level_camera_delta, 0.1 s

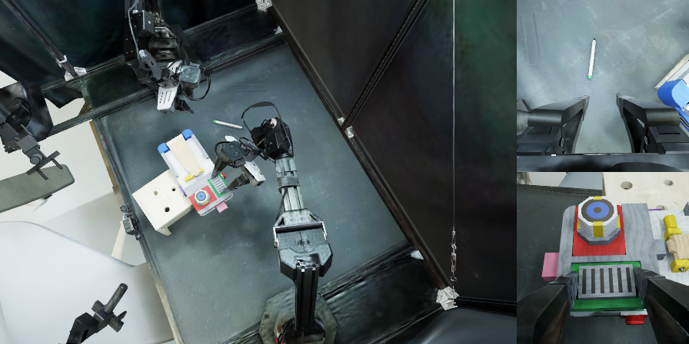R -102 863 240, -70 50 -51, -58 2 82, 43. L -199 884 487, 46 88 -10, -13 -5 -99, 32. Camera 1037, 0 95 30, 100 0 0

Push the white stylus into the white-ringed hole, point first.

R502500502500500500457 L505534514503507501501
